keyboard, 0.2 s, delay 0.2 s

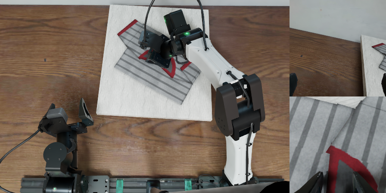R 24 794 428, -58 80 17, 28 1 96, 34. L -232 714 218, -12 10 99, 98 -17 13, 92. Camera 904, 1 95 33, 100 -1 0

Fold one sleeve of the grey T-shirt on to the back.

R> d2 f2 s2 k1 x8
